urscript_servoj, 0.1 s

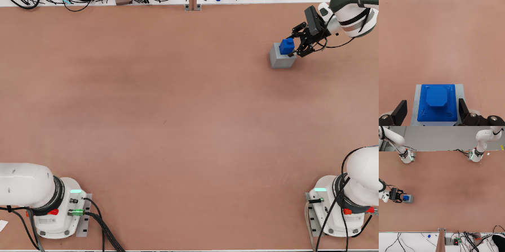R joints -27 37 27 -106 34 129 -120, 624 113 107, -3 68 -73, 100 4 -1, 78. Camera -94 546 1042, 36 1 -93, -2 -100 -2
servoj([-0.4763, 0.6394, 0.4790, -1.8453, 0.5910, 2.2508, -2.0997])
rq_move(34)

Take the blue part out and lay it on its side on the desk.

servoj([-0.4673, 0.6584, 0.4730, -1.8014, 0.5825, 2.2322, -2.0841])
